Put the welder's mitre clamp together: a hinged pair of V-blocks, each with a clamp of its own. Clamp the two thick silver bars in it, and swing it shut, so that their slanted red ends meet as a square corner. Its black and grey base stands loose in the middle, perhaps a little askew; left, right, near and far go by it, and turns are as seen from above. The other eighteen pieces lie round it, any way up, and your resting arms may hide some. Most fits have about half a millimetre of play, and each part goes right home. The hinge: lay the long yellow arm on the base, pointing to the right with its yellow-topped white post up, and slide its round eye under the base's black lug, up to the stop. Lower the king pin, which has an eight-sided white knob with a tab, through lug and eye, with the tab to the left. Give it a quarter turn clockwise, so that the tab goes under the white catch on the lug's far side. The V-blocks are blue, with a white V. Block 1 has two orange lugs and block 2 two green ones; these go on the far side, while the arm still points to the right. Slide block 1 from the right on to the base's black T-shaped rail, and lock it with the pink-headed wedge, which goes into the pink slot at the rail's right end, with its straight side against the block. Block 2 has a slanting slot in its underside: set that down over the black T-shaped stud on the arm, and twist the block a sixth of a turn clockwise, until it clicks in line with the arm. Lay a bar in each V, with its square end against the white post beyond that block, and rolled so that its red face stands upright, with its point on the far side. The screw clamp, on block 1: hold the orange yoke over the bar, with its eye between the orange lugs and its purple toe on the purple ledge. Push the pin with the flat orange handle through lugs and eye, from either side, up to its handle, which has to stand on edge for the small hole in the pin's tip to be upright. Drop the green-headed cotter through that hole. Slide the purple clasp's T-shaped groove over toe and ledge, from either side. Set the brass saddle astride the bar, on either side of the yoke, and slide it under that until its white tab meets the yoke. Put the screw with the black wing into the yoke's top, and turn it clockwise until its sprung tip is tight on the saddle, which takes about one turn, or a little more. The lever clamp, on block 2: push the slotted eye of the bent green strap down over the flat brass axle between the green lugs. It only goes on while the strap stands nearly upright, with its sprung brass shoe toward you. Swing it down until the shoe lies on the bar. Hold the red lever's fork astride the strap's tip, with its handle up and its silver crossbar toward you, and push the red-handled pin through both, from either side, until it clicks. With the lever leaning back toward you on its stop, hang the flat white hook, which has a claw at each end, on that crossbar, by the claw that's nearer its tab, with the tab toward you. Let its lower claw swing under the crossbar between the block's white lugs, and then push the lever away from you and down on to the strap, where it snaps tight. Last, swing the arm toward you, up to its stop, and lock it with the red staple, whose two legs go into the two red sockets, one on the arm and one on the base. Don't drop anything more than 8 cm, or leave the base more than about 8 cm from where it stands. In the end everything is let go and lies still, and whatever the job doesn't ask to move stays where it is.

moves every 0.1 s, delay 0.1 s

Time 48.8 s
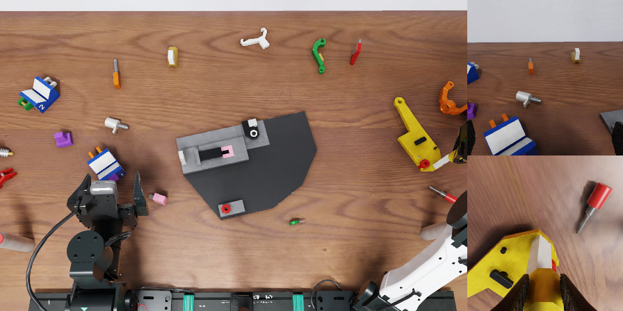C571 R627700321497600495471494404022 L446687307497521598600503502095

R474480532507475497490 L538479513495516492500
R469484530505473498490 L543481515494518492500
R480485524506480498490 L533483512496514493500
R483485522506482499490 L534485512496514493500
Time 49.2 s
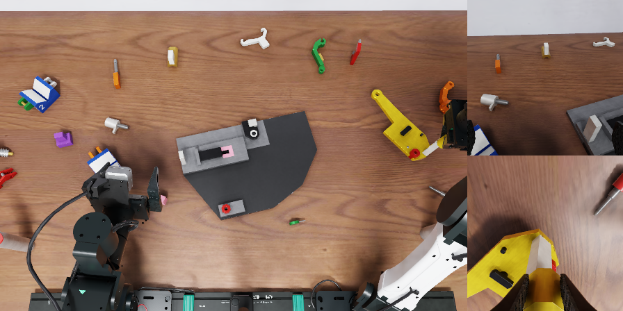C571 R617699328499600495496495400022 L457686311514531594599498486095

R482485522506481499490 L539485514495515492500
R483485522506482499490 L539485514495515492500
R478485522506481499490 L541489514494514492500
R477485522506481499490 L544490514494514492500
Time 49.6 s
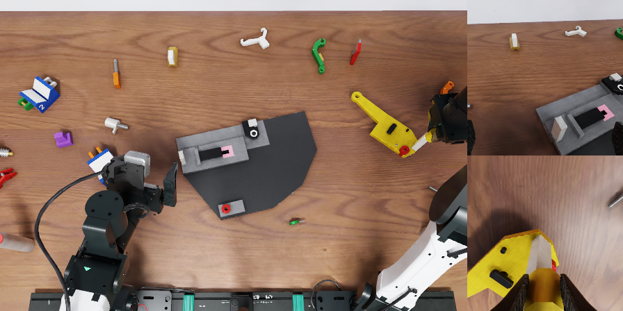C571 R612699331499600495511495401022 L466686314527538589596492474095

R478485521506481499490 L545491514494514493500
R478484521506481499490 L544494513494513493500
R478485520506481499490 L545496512494513493500
R477485520506481499490 L547497512493514493500
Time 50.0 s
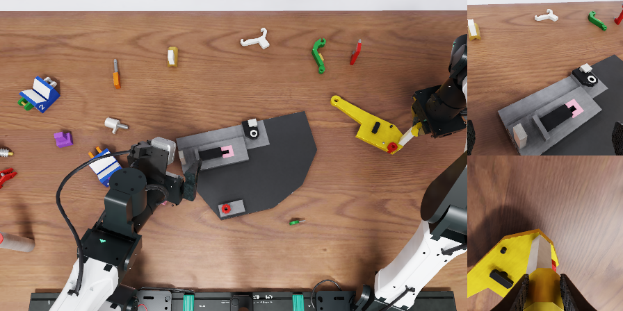C571 R604698335500600495531495405022 L481690318541547578591485461095

R484486517506486499490 L535493509496510494500
R482485517506485500490 L535495507496510494500
R478485517505482500490 L539498507496510494500
R477485518506482500490 L539500507495510494500
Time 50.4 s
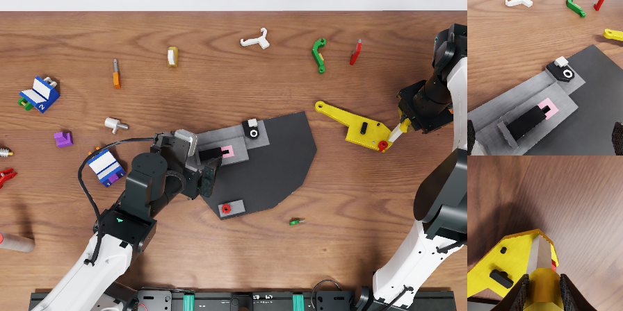C571 R598698336501600495545495411022 L491693320550552569586479453095

R470485519506479500490 L534500505495508494500
R466485519506476500490 L530497505496507495500
R463485518506474500490 L523493505499505495500
R463485516505474501490 L516490505501503495500
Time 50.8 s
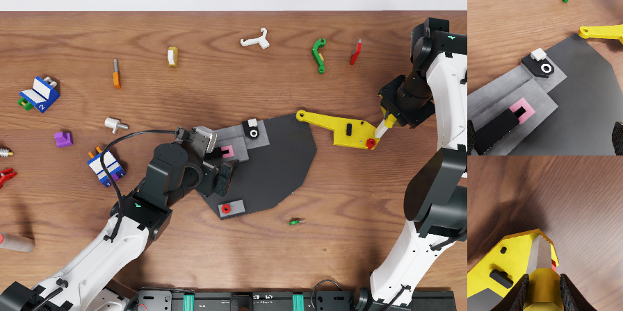C571 R590698339502600495562495421022 L498697320555556562582475449095

R473486514505480501490 L510488504501502496500
R478486514506483501490 L509490503501502497500
R480488513506486501490 L509490503501502497500
R481488512506487501490 L508490503501502497500
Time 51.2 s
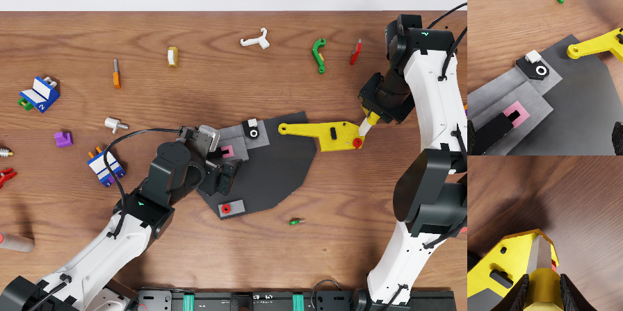C571 R580697340502600495577495437022 L499697321556555562582474449095

R483488512505489501490 L508490503501502497500
R487491511505492501490 L508490503501502497500
R491494512506494501490 L508490504501502497500
R492495510505496501490 L508490504501501497500
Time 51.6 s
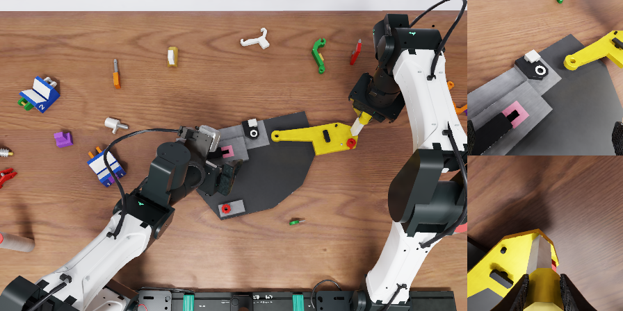C571 R577698341503600496582495444022 L500697321557555561581474448095

R492498508505496501490 L508490504501501497500
R491500505503497501490 L508490504501501497500
R492500504503497502490 L508490504501501497500
R493497503503498502490 L507490504501501497500
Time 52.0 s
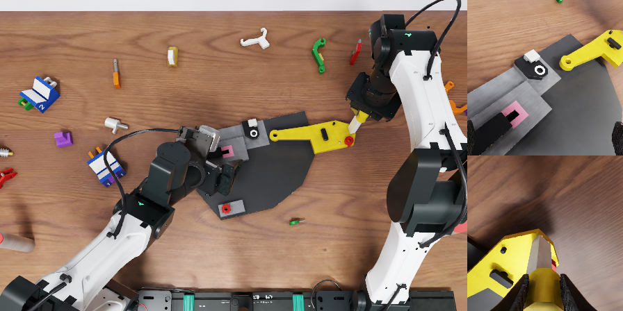C571 R576699342503600497583496445022 L500697321557555561581473448095

R494496504503498502490 L508490504501501497500
R494494504503498502490 L506492503
R495493504503498502490 L506493502
R494493504503498502490 L506493502
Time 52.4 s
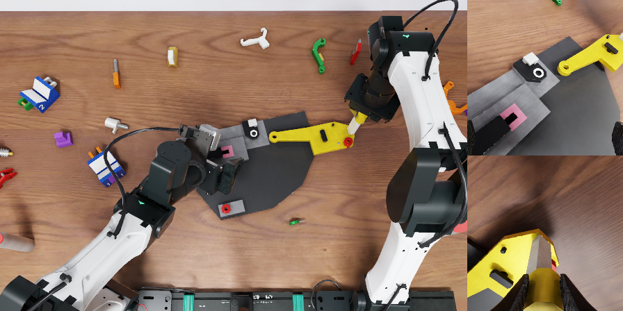C571 R576700342503600497584496445022 L501695321558554562581473448095

R494493504503498502490 L506493502
R495493504503499502490 L505493503
R495493504503499502490 L505493503
R494493504503499502490 L505493503
R495493504503499502490 L505494502
R495493504503499502490 L505494502
R494493504503499502490 L505494502
R494493504503499502490 L505494502
R495493504503499502490 L505494502
R494493504503499502490 L504495502
R495493504503499502490 L503497501
R495493504503499502490 L502498501
R494493504503499502490 L501498501
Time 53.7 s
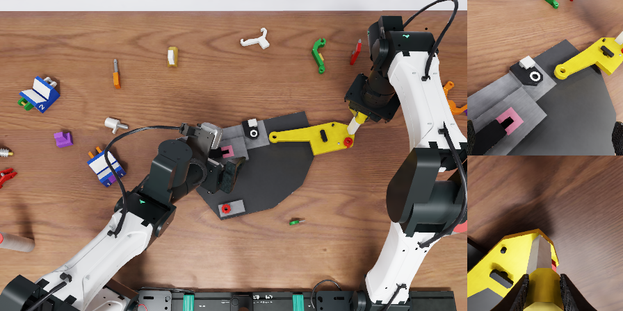C571 R576700342503600497584496445022 L502694322559553561580472448095

R494493504503499502490 L501498501
R495493504503499502490 L501498501
R495493504503499502490 L501498501
R494493504503499502490 L501498501
R494493504503499502490
R495493504503499502490
R495493504503499502490
R495493504503499502490
R492498506503499502490
R490501508504499502490
R490502508503499501490
R490504505
R491505504
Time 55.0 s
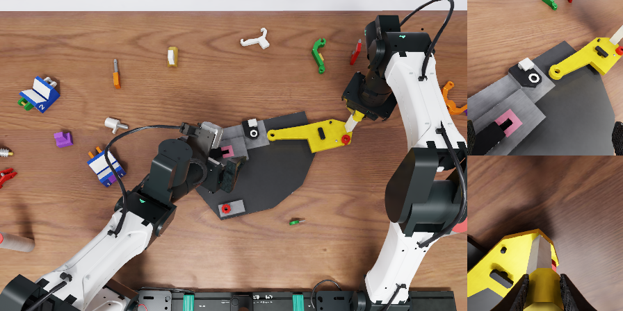C571 R574701344503600499585497447022 L502694322559553561580472447095

R492506505
R493505505
R493506504
R492506503
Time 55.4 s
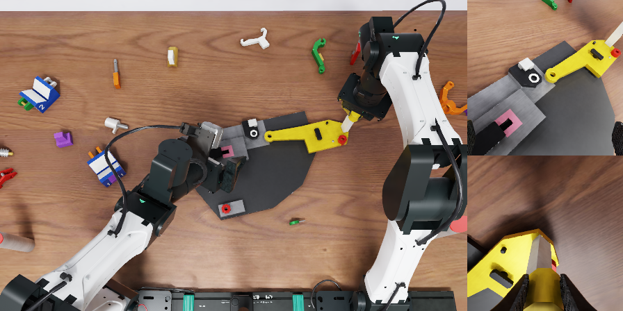C571 R573703345503600499585497447022 L502694322559553561580472447095

R492505503
R494502502
R495502502
R495502501
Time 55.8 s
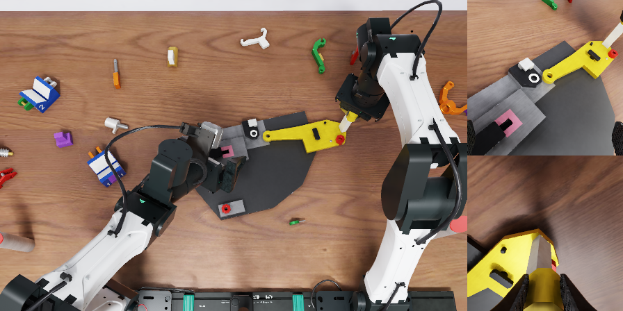C571 R572704345502600499585498447022 L502694322559553561580472447095

R495502501
R496502501
R496501502
R496501501
R496501502
R496501502
R496501502
R496501502
R496501502
R497501501
R498501501
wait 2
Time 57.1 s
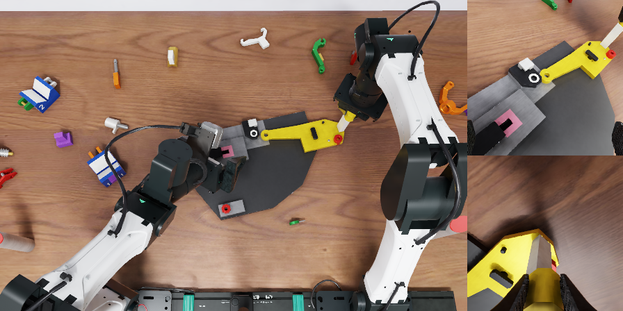C571 R571704345502600500585498447022 L502694322559553561580472447095

hold
R498501500501501501490
R497502500
R495500499
R493498498
R491497498
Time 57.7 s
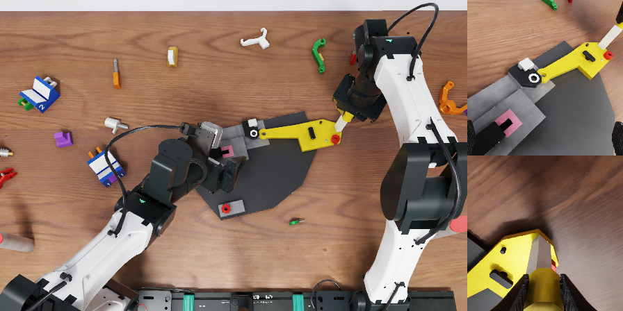C571 R570705345501600500584500446022 L502694322559553561580472447095

R490497498
R492497498
R491497498
R491497498
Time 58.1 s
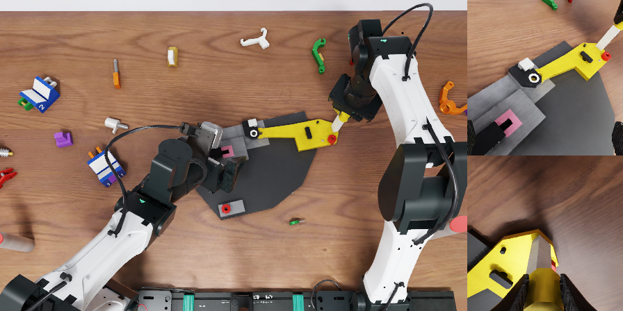C571 R568705345501600500584499445022 L502694322559553561580472447095

R492497498
R492497498
R493497498
R493497498
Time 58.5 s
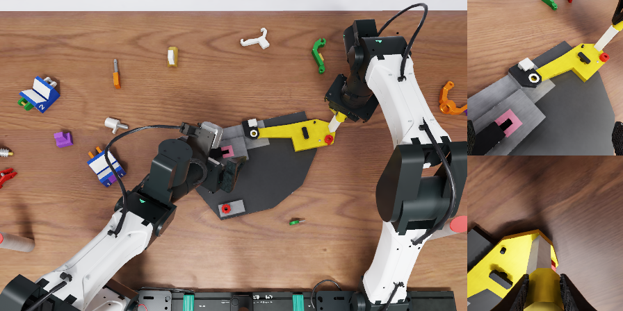C571 R566705345501600501584499445022 L502694322559553561580472447095

R493497498
R493497498
R493497498
R493497498
R493497498
R493497498
R493497498
R493497498
R493497498
R491497498
R489497497500498500490
R487496497
R485497497500497501490
R483496497500497501490
R481496496500497502490
R482496496500497502490
R483497497500497502490
R483497497500497502490
R483497496500497502490
R483497496500497502490
R483497496500497502490
R483497496500497502490
R483497496500497502490
R482497496500497502490
R481497496500496503490
R480497496500496503490
R479498495500496504490
R479497495500496504490
R479498495500496504490
R479498495500496504490
R479498495500496504490
R479498495500496504490
R479498495499496504490
R479498495499496504490
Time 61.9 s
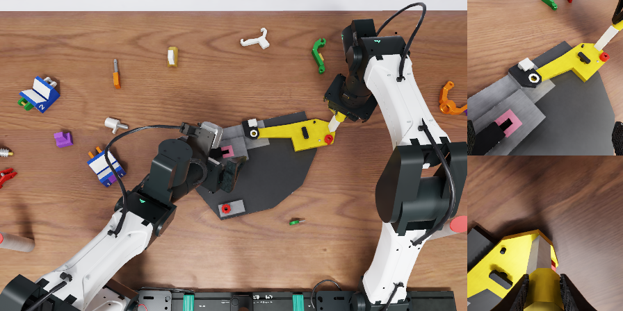C571 R566704345502600501584499446022 L502694322559553561580472447095

R479498496500496504490
R478498495500496504490
R478498495499496505490
R477498494499496505490
R476499494499496505490
R476498494499496505490
R477499494499496505490
R477499494499496505490
R477499494499496505490
R477499494499496505490
R477499494499496505490
R477499494499496505490
R477499494499496505490
R475499494499496506490
R473499494499495507490
R473499494499495507490
R473499494499495507490
R473499493499495507490
R473499494499495507490
R473499494499495507490
R473499494499495507490
R474499494499495507490
R474499494499495507490
R473499493499495507490
R472499493499495507490
R471499493499495508490
R475498494499496507490
R478499494499497508490
R478498494499497508490
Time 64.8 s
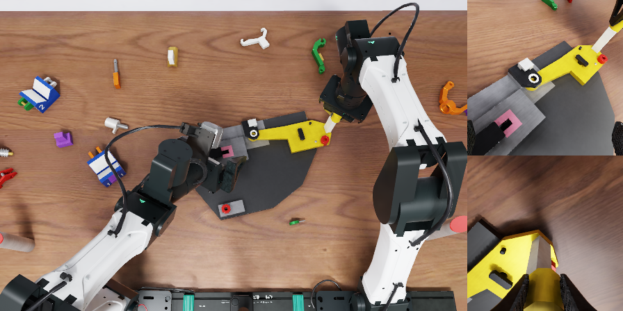C571 R564705345502600501585499447022 L502694322559553561580472447095

R478498494499497508490
R478498494499497508490
R478498494499497508490
R479498494499497508490
R478498494499497508490
R478498494499497508490
R484497496499498506490
R488497497500499504490
R493495499500499502490
R498495500500500500490
R497495500501500500532
R497495501501500500533
R497495500501500500524
R499495500
R500495500
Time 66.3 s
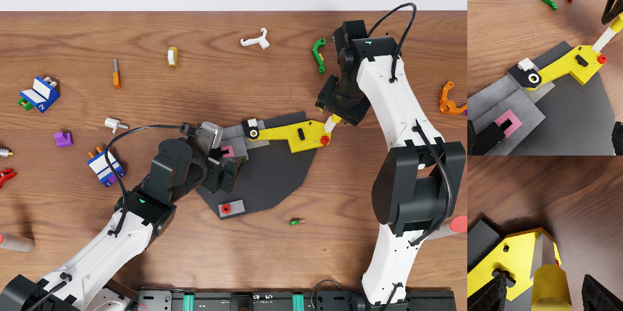C571 R563705345502600501585499447053 L502694322559553561580472447095

R500495500
R500495500
R501488500 L497500502498499501500
R502480500 L494499505497498501500
R502468501504498501500 L490497508495496501500
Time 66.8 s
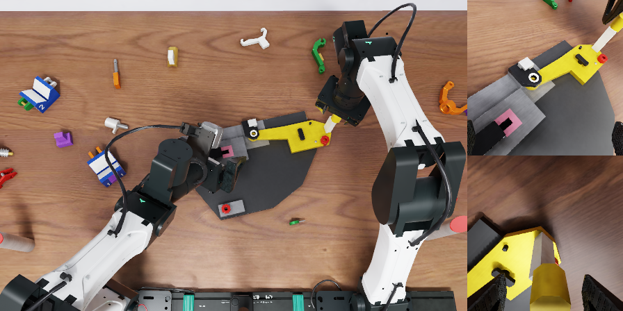C571 R563704344502600499585498447053 L502694322559554561580472448095

R502459505508497501500 L487495510494494500500
R503451498513495502500 L483495513492492499500
R503442493519492502500 L482495514491491499500
R503449490517492502500 L486495512493493499500
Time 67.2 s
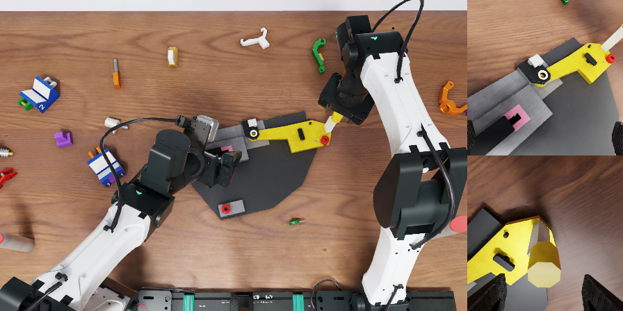C571 R563697343501600503586500448053 L498694324555559559583469454095

R503455484517491501514 L484495513492492498500
R503464479516490500514 L480495514490490498500
R503472480512491500507 L482496512492491498500
R504467478515491499512 L479494515490489498500
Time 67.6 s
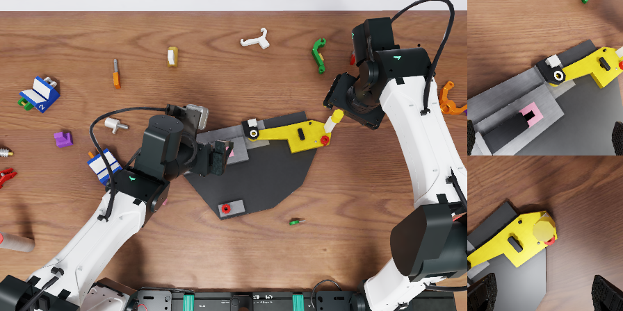C571 R563683337499597523589511456067 L493692328549565558587465466095

R504466475518490499512 L475495516486487498500
R504475477513492499506 L479495515490489498500
R503474476515491498512 L478495517490487497500
R504477475517490497511 L475498516487486497500
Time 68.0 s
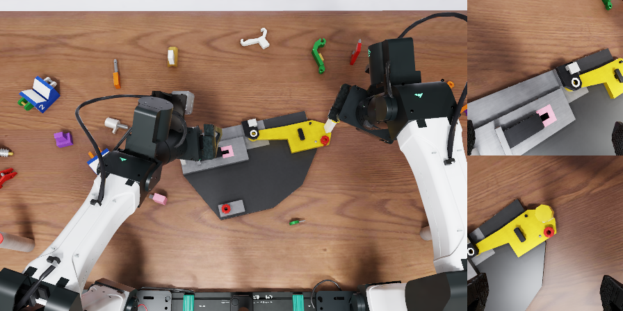C571 R563674331497592539592517465084 L487691332543572554590461480095

R504481470517490497510 L468499521484482497500
R504479472517490497506 L467499522484482497500
R503485477514492497500 L468500522484481497495
R503491482511493497500 L468502521484481497495
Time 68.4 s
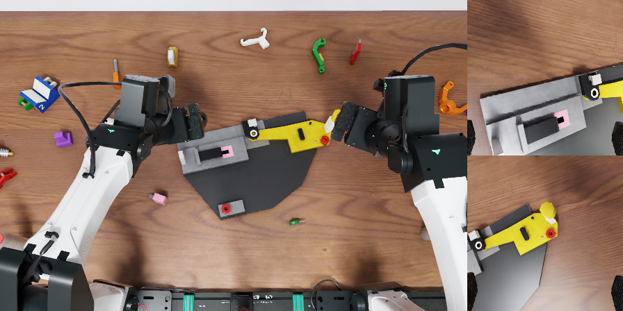C571 R564669322495583555595521476094 L477692338535582546591459505093

R503495486508494497500 L467505521484480497490
R503495488507495497500 L465507521485480497493
R502496493505496497500 L464510520484480497490
R502496496503497498500 L463512519484479497493
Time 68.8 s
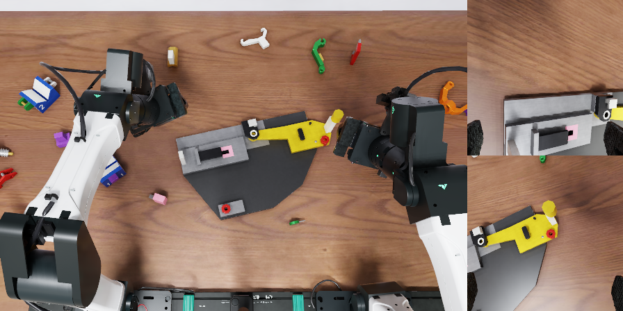C571 R564668318494579561596521481094 L468694345529589536587460529081

R502498499 L463514518484479498489
R502498499 L462516516484479498492
R502498499 L461518514484479499489
R502498499 L459519512484479499492
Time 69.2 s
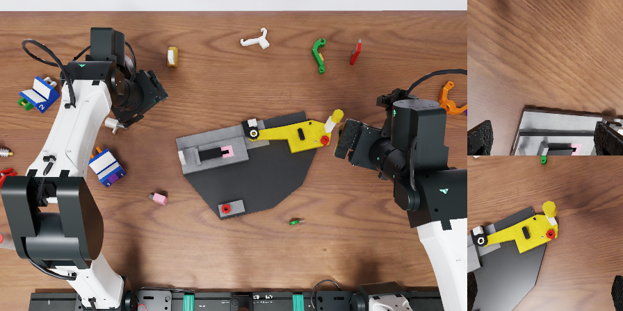C571 R564667318494579561596521482094 L458699351525594525578465553066

R502498499 L458520509484479499489
R502498499 L458521507484478499492
R502498499 L458522504484478499491
R502499499 L458522502483479500494
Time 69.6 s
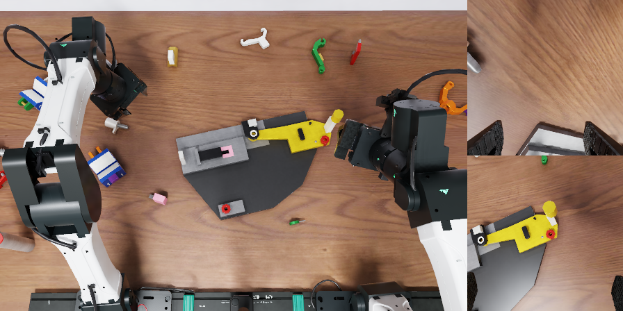C571 R564667318494579561597520483094 L446705355523596514564474572053

L459520498483479500500
L462518496485481500500
L469514495489485500500
L474511494490487500500
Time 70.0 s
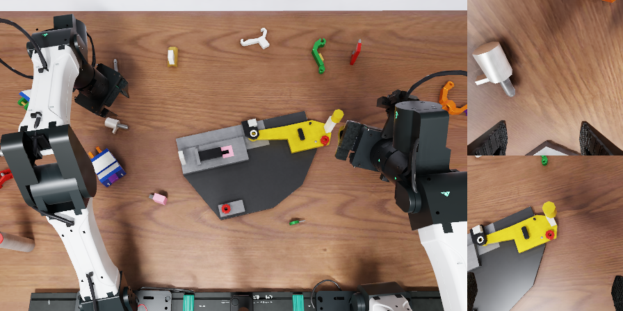C571 R565667318494579561597520484094 L436710355524597503549486586051

L477509493491488500500
L478509492491489501500
L482508492493492501500
L484508492493493501500
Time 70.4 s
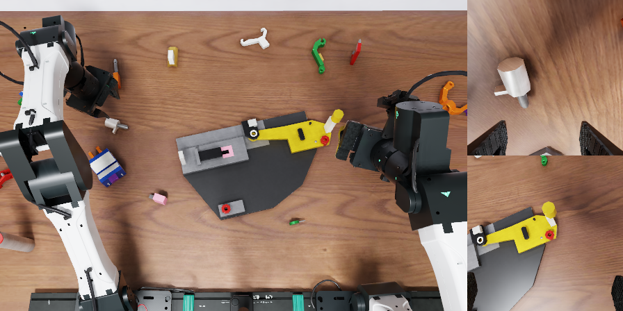C571 R565667318494579562597520484094 L431711354524597499541491591051

L485507492493493500500
L484508492493493500500
L485508492494494501500
L485507491494494501500
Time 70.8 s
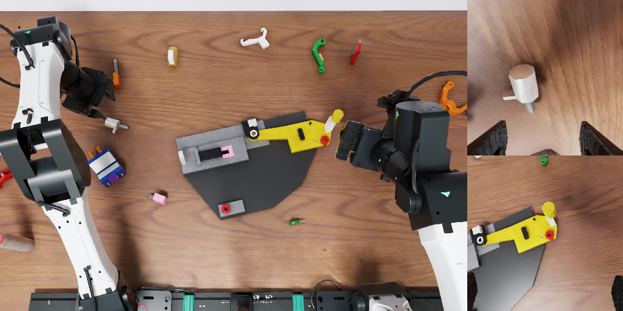C571 R565667318494579562597520484094 L429712353525597496537494593051

L486506490493494500500
L486506491494494500500
L488507493495495501500
L490506493496496501500
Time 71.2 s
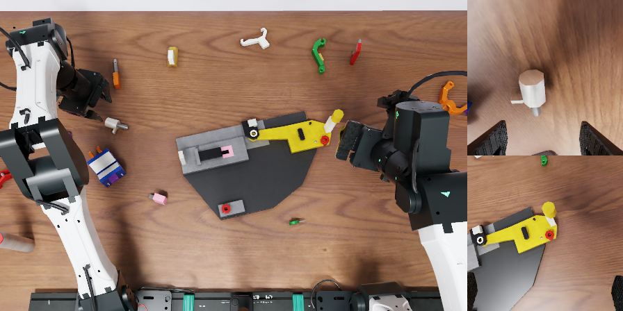C571 R565667318494579562597520484094 L427712352526597494534497594051

L492505494496497501500
L492505494496498501500
L492505494496498501500
L492505493496498501500
